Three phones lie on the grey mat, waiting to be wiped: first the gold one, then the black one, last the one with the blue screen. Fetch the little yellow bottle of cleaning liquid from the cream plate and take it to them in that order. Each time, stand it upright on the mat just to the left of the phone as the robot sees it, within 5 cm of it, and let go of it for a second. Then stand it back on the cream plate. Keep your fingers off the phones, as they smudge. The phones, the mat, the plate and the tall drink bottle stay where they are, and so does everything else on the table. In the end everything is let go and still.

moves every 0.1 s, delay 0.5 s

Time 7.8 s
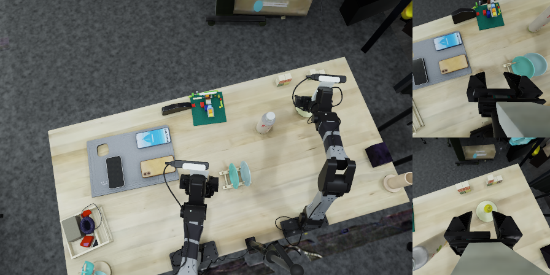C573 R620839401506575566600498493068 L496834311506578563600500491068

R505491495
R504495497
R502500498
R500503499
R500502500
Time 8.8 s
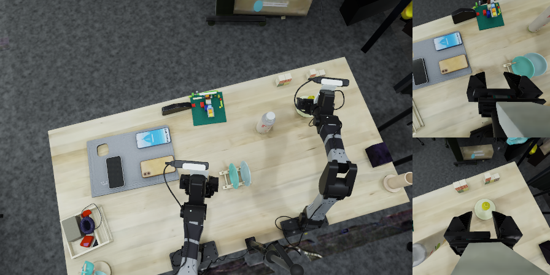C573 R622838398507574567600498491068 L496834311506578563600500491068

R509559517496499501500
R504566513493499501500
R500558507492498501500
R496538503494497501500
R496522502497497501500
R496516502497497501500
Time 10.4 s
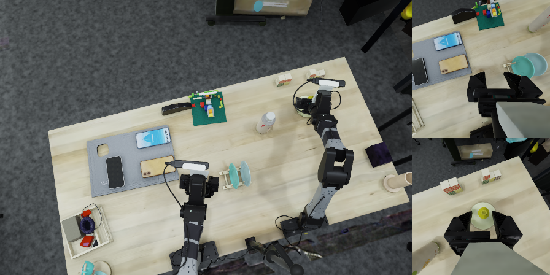C573 R625855406508574567599499490068 L496834311506578563600500491068

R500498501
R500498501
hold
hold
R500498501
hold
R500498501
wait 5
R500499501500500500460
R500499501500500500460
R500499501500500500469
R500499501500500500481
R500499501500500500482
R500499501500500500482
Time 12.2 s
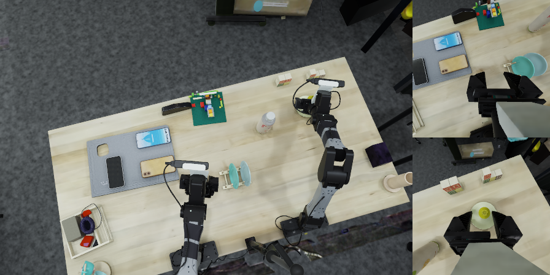C573 R625855406508574567600499490058 L496834311506578563600500491068

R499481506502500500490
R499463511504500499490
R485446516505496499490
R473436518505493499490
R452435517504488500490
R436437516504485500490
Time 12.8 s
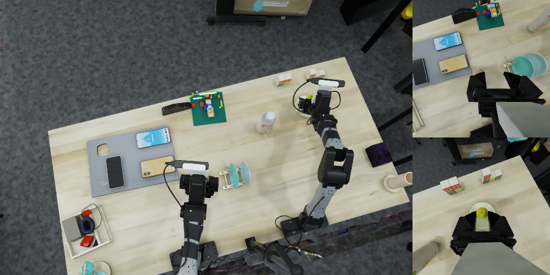C573 R625854406508574567599499490036 L496834311506578563600500491068

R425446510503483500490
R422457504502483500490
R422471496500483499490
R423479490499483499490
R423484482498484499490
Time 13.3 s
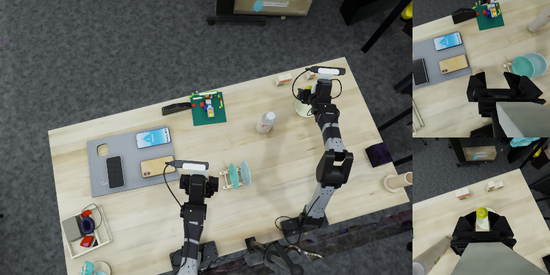C573 R617836411503574567600499496036 L496834311506578563600500491068

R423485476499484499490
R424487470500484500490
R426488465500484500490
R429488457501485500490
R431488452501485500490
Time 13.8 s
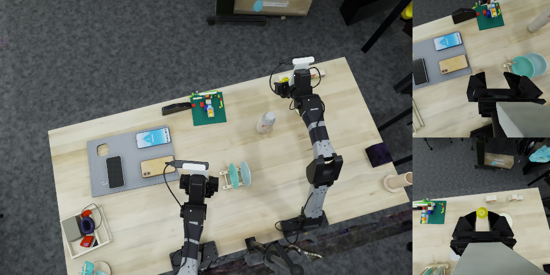C573 R585819410488573567598499519036 L496834311506578563600500491068

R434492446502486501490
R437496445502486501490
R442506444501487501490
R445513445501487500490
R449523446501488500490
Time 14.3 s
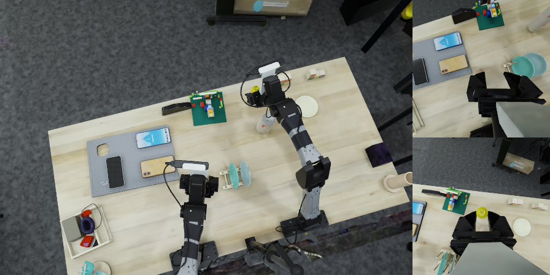C573 R551818398473575560591499542036 L496834311506578563600500491068

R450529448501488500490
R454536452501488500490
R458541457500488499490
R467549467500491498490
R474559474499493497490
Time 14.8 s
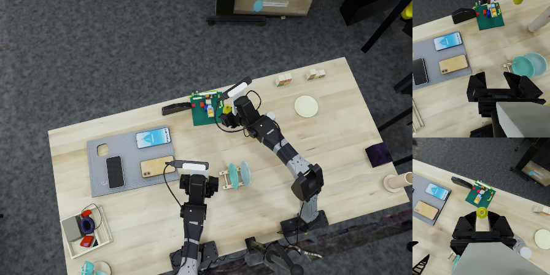C573 R518823375457574552577500564036 L496834311506578563600500491068

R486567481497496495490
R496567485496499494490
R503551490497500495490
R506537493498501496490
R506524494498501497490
